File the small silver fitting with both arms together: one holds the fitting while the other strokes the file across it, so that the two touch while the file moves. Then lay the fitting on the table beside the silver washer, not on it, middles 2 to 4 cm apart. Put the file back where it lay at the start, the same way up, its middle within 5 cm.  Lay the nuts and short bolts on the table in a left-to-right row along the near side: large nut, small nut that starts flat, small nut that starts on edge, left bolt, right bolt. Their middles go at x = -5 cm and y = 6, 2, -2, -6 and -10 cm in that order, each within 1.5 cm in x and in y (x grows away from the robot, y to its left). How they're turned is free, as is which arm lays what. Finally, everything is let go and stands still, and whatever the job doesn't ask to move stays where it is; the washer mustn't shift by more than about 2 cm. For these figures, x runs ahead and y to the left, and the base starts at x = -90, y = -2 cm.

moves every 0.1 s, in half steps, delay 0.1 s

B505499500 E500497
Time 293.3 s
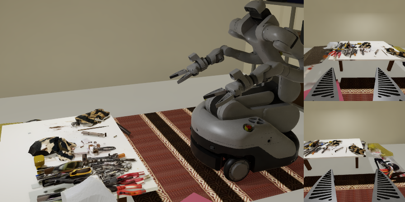C520 R534655780414541469468503595119e690626818 L573649661413537469466500594119e728625712 E500539

B510499499
B515499498
B518498498
B520498498
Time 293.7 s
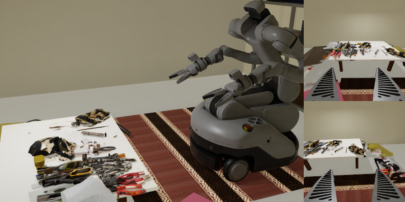C520 R533655780414541470468503595119e688626818 L572649661413537469466500594119e727625711 E500539

B521498498
B521498498
B522498498
B522497498
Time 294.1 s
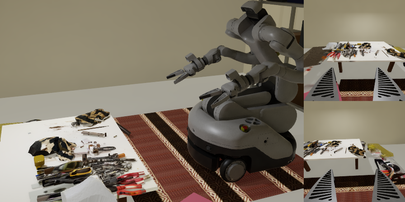C520 R528655779414541470468503595119e684626816 L567649660412537469467500594119e722625710 E500539

B522497498
B521497498
B521497498
B521498498
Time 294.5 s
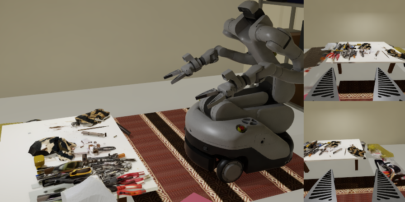C520 R523655778414541470468503595119e679626815 L562649659412537469467500594119e717625708 E500539

B521498498
B522498498
B522498498
B522497498
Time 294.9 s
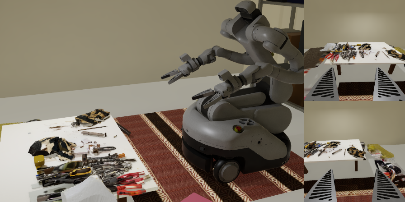C520 R519655777414541470469503595119e675626813 L557649658412537470467500594119e713625707 E500539

B521497498
B521497498
B521497498
B521498498
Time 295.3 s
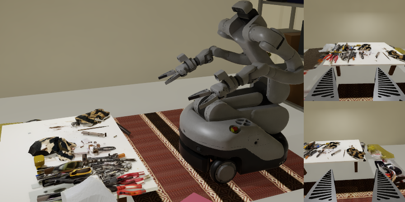C520 R515655777414541471469503595119e671626812 L553649657412537470467500595119e708625705 E500539

B521498498
B522498498
B522497498
B522497498
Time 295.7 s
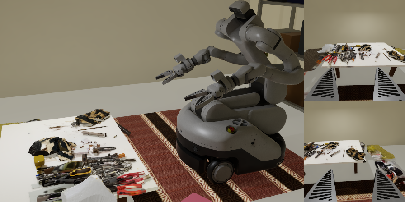C520 R510655776414541471469503595119e667626811 L548649656412537470468500595119e704625704 E500539

B522497498
B521497498
B521498498
B521498498
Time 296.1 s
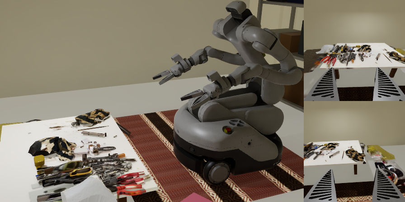C520 R505655775414541471470503595119e661626809 L542649655412537470468500595119e698625702 E500539

B521498498
B522498498
B522497498
B522497498
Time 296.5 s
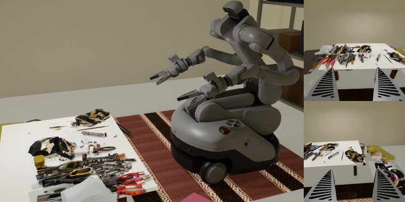C520 R500655774414541471470503595119e657626808 L537649654412537471468500595119e693625701 E500539

B522497498
B521497498
B521498498
B521498498
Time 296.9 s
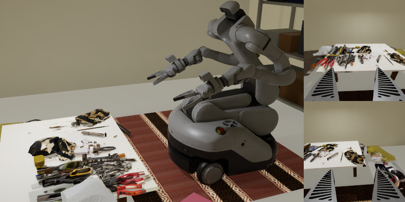C520 R496655773414541472470503595119e652626807 L532649653412537471469500595119e688625700 E500539

B521498498
B521497498
B522497498
B522497498
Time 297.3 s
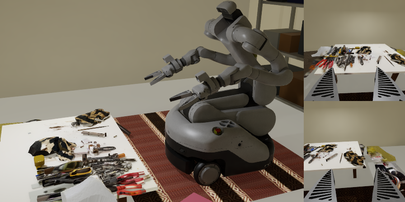C520 R491655772413541472470503595119e648626805 L527649652412537471469500595119e683625698 E500539

B522497498
B522498498
B521498497
B521498497
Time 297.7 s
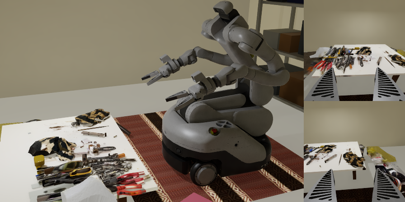C520 R486655772413541472471503596119e643626804 L522649651412537472469500595119e678625697 E500539

B521498498
B521497498
B521497498
B522497498
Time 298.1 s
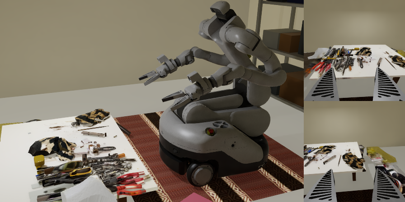C520 R482655771413541473471503596119e639626803 L518649650411537472470500595119e674625695 E500539

B522497498
B522498498
B522498498
B521498498
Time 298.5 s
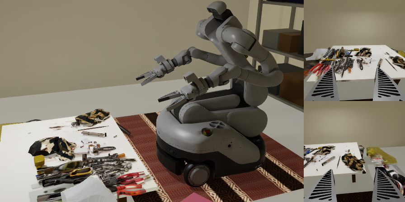C520 R477655770413541473471503596119e634626802 L512649650411537472470500595119e669625694 E500539

B521498498
B521497498
B521497498
B521497498
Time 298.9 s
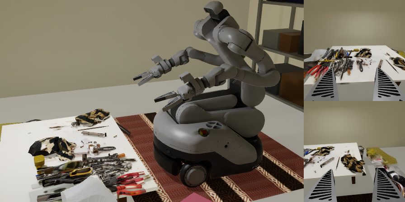C520 R473655769413541473472503596119e630626800 L507649649411537473470500595119e664625693 E500539

B522497498
B522498498
B522498498
B522498498
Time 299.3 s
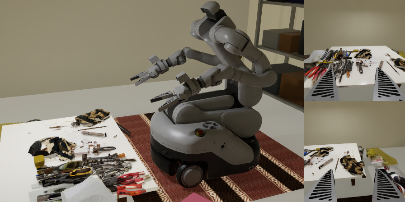C520 R468655769413541473472503596119e625626799 L502649648411537473471500596119e659625691 E500539

B521497498
B521497498
B521497498
B521498498
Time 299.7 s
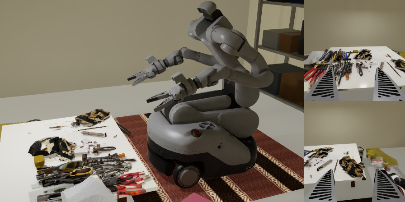C520 R464655768413541474472503596119e621626798 L497649647411537473471500596119e655625690 E500539

B522498498
B522498498
B522497498
B521497498
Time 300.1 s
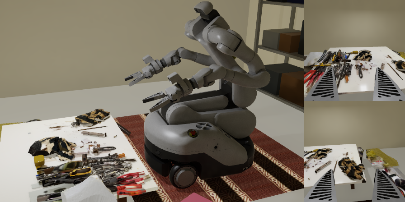C520 R459655767413541474473503596119e616626797 L492649646411537473471500596119e649625689 E500539

B521497498
B521498498
B521498498
B522498498
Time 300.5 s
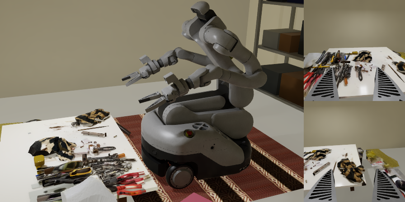C520 R454655767413541474473503596119e612626796 L487649646411537474472500596119e644625687 E500539

B522497498
B522497498
B522497498
B521498498
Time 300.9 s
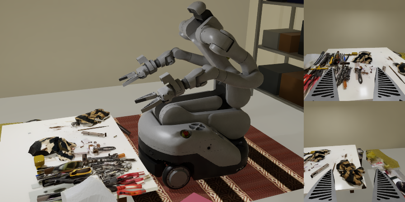C520 R449655766413541475473503596119e607626795 L481649645411537474472500596119e639625686 E500539

B521498498
B521498498
B521497498
B522497498
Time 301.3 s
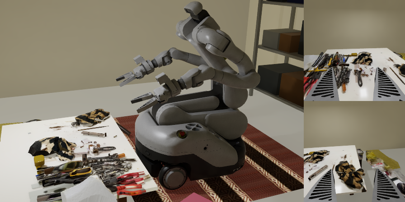C520 R445655765413541475474503596119e602626793 L476649644411537474472500596119e634625685 E500539

B522497498
B522498498
B521498498
B521498498
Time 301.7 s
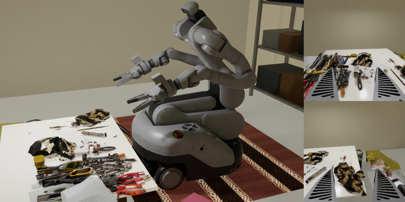C520 R440655765412541475474503597119e598626792 L472649644411537475472500596119e630625684 E500539

B521498498
B521497498
B522497498
B522497498
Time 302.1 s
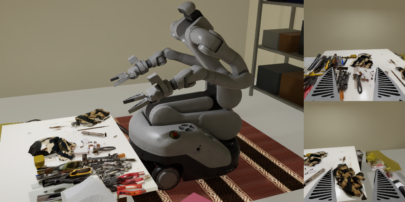C520 R435655764412541475474503597119e593626791 L466649643411537475473500596119e625625682 E500539

B517498498
B512498499
B507499499
hold
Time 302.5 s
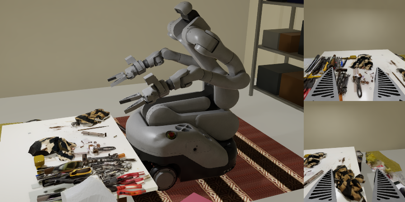C520 R431655764412541476475503597119e589626790 L462649642411537475473500596119e621625681 E500539

hold
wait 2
R498506491501492496494 L498508508495510496495
R495512480503486490494 L494516515489518493495
R490514468506484487487 L490524522485526488487
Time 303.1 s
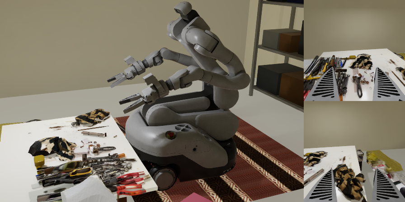C520 R431657763414544473472503596115e586629791 L461649643410538478477502597115e620625678 E500539

R487514463506482485491 L489526526481532485490
R485512463508482488487 L487526525481532486487
R483510462508482488491 L487528523481532486492
R486512461508482486486 L489530524479532486486
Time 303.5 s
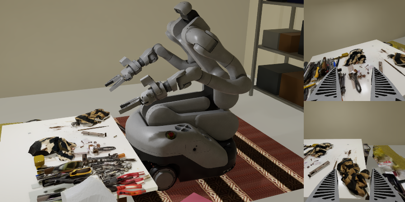C520 R430661756424555466461502592097e569641795 L459655648411545492499515599097e618626663 E500539

R484516467507484491491 L487528523479532486491
R487508486507492491500 L492516512488520491500
R489510487510494486492e355494628 L491514510488520491491
R487518480515490481491e328480635 L491524518485528488491
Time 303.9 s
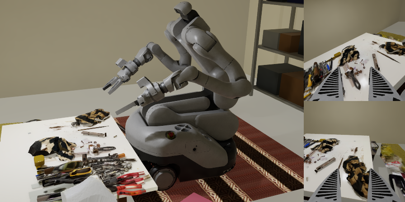C520 R428664749430559460452503588083e552646803 L457659652414552503519525595083e612624648 E500539

R484524475518488478486e308474617 L490528522481532486486
R479524478521486477491e298466600 L490528522479532486491
R479526480523486475487e298454588 L488526522479532486486
R473528484525488476491e297420604 L486526519479532486491
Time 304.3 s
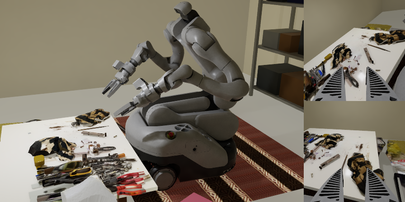C520 R428667743437565458448504585067e537645813 L456664657421560513538532587066e605620634 E500539

R468526489525492476487e302382618 L486526519479532486487
R458526503526496480491e318362604 L486524519479534486491
R445514512524502490487e347364568 L487522517481532486486
R442498501516504496491 L485522517480532488491
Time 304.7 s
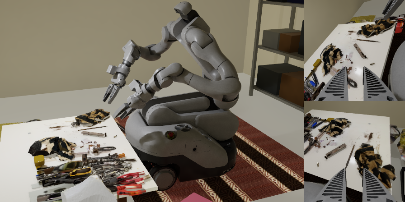C520 R430677734456581462440504580046e502627831 L454671663433571522563538568044e589611618 E500539

R448490484512504495486 L483520516478532488487
R454490473510502494491e390402484 L483518516478534488491
R444482470510504494488e391398472 L478514511478532490488
R441480465510506494493e396408455 L475512508480532490493
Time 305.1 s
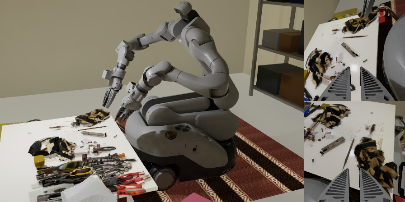C520 R428683732464589471440502580028e482610831 L454678669448581527581537546026e571602609 E500539

R441478457510508494500e404416443 L468504504479532492500
R442476453507508496500 L462500502479530494500
R453484454507508496500 L463500506479530494500
R472502457509508490500 L463500513481532493500
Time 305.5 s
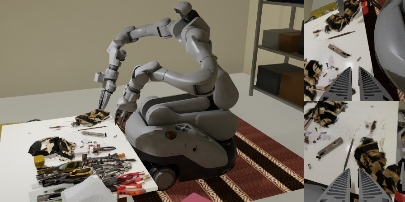C520 R423684727470593479443500582022e467598823 L453685672462589526591532524020e555597606 E500539

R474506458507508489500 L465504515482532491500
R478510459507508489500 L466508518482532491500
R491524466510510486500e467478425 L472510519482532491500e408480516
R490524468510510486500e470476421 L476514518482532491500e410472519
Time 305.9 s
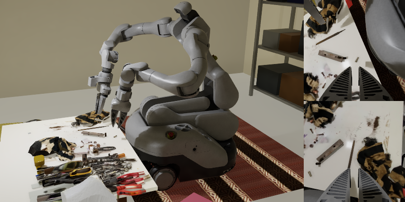C520 R419688719479597488449500586022e457592807 L451691676478595520597523495020e536599609 E500539

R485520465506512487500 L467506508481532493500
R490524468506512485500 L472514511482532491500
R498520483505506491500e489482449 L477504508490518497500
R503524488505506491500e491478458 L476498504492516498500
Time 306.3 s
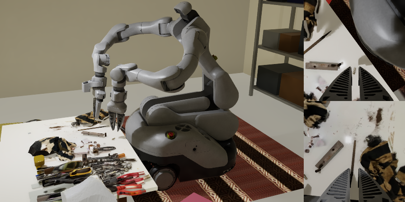C520 R417693714488599494456500590022e453590793 L449696678489599512595514473020e519594613 E500539

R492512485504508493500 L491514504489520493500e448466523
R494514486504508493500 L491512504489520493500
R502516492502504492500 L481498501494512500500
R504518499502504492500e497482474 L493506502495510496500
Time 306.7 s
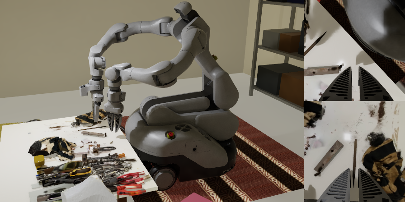C520 R416696712493600497460500592022e452588786 L447698679494600507592508461020e510589617 E500539

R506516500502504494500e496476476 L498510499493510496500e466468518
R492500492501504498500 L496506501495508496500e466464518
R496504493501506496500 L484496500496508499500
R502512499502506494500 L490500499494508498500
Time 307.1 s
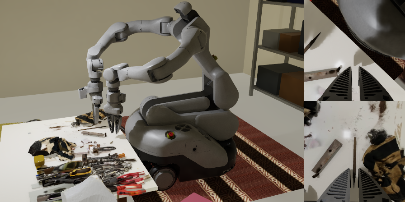C520 R417699712496600498463500593022e451586782 L448701679498600504590503456020e505585620 E500539

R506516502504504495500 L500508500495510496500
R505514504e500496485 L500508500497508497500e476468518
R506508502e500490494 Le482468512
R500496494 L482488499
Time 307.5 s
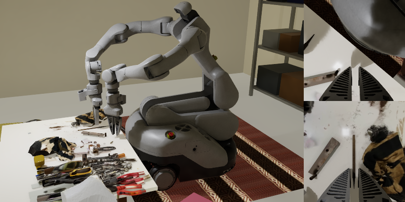C520 R417702713500600500465499594022e452587778 L448703679501600501587499450020e501582623 E500539

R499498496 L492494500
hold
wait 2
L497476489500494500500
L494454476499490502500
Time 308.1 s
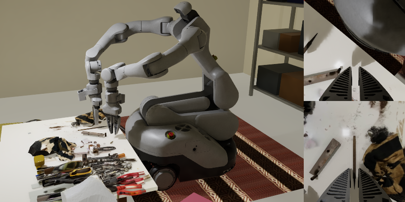C520 R417701712499600500465500594022e452586778 L447702679500600500587500450020e500580623 E500539

L492464452499488502500
L494486440500488500500e515458481
R500500500498502499500 L495496443500490500500e509456488
L481486455499494504500
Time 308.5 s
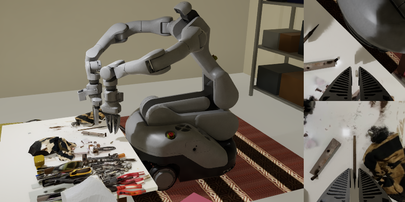C520 R417701712500600500466500594022e452586778 L447697670501600501591500458020e504575619 E500539

L488500470499494502500
L498516479500494500500
Re499490496 L500520484e492484508
Re499490496 L504520486501496498500e489478511
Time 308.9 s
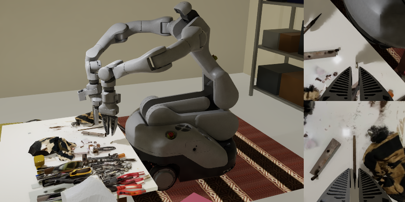C520 R417702712500600499466501594022e452586778 L445698664500600500592501462020e505572618 E500539

R497496495 L487502488
R499498498 L492504492
L500508494500498500500
L502510494e492488508
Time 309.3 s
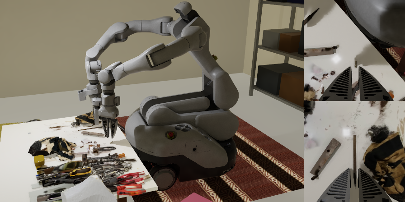C520 R417702712500600499466501594022e451585778 L444700662499600500593501463020e504569619 E500539

L502512492e491486510
L489502493499498502500
L495500496
hold
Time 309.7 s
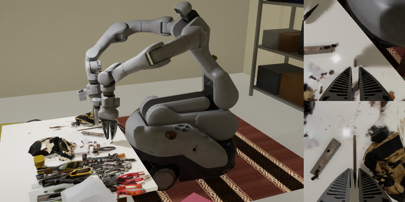C520 R417702712500600499466501594022e451585778 L443701661499600500594501465020e503568620 E500539

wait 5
R502508501 L501510502
R503516503 L501520502
R503522505 L503522503
R503522505 L501520502
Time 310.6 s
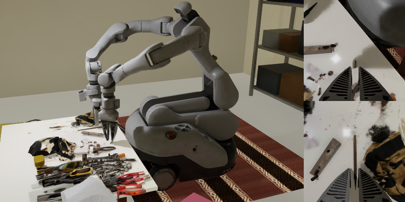C520 R417703712500600499466501594022e452586778 L444704661499600501594501465020e502569621 E500539

R503518505 L499516502e488498513
R501516502 L500514500e488494513
R499514502 L493504502
R501510502 L495502503
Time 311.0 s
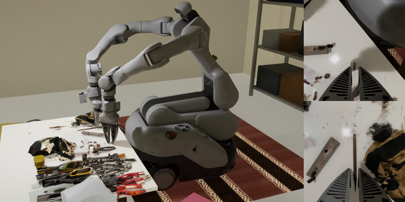C520 R417706712500600499467501594022e452587778 L444707661500600500594500465020e501569622 E500539

R503510505 L499504502
R501510504 L501504502
R501508504 L503506503
R501508502 L501506502
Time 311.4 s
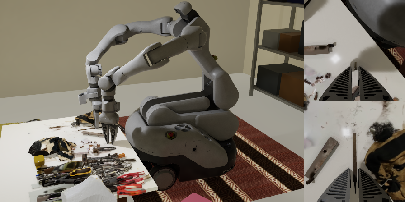C520 R417707712500600499467501594022e452588777 L444707661499600500594501465020e500569623 E500539

R501508502 L501506502
R501508502 L501504502e491494510
R503506505 L501504502e492494508
R503504505
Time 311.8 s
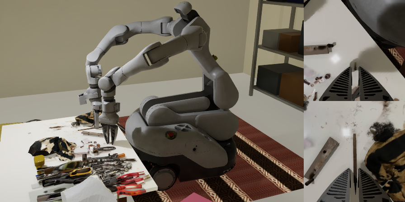C520 R417708712500600499467501594022e452589777 L444708661499600500594501466020e500569623 E500539

R503504505
R501504502
R501504502
R501504502
R503504505
R503504505
R503504503
hold
hold
hold
hold
hold
hold
hold
R499502502
hold
R499504502
R499504502
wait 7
R499502502502498501487 L501502502501502498488
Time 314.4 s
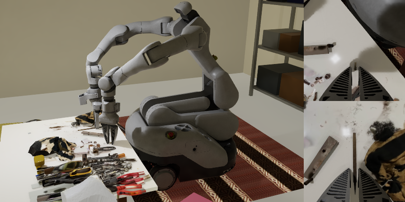C520 R418708712500600499466501594022e453589777 L444708661499600500594501465020e499568623 E500539

R499502502502498501487 L501504502501502498488
R500502500500500500490 L499504504500500500492
L501502502
L501502502
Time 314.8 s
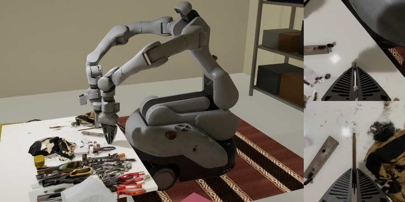C520 R418708712499600499466500594009e453589777 L444708661500600500594500465006e499568624 E500539

L503502505
L503502505500502500506
R500502500500500500491 L503502503500502500490
R500502500500500500491 L503502503
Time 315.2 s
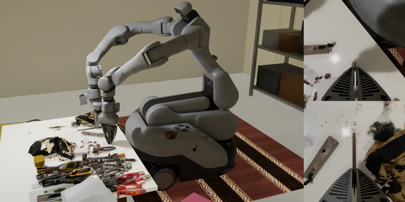C520 R418708712500600499466501594009e453589777 L444708661500600500594500466006e499568624 E500539

R499502502500500500491 L503502503
L501502502
L501502502
R499490502 L501492502
R499478502 L501482502
R500466500 L501472502510492503494
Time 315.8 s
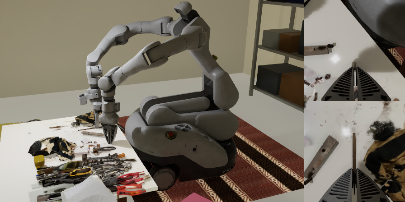C520 R418708713500600499466500594009e452588777 L444708661500600500594500465006e500568623 E500539

R499460496 L499466504520484503494
R498458493500498500491 L495466503526478505494
R500458494 L494466507527478507494
R505458495498490501491 L497470512529476508494
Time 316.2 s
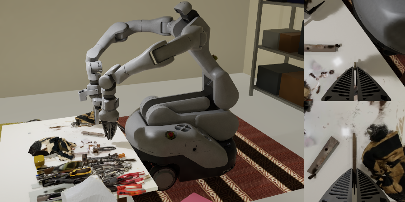C520 R418701713500600500465500594009e451584779 L443701662496599513597507476006e507566617 E500539

R507458498495482503491 L498472516529476506494
R511460499495478503491 L495478517529476506494
R515460500495478503491 L492480521529476506494
R518466501495480503491 L493484525529476506494
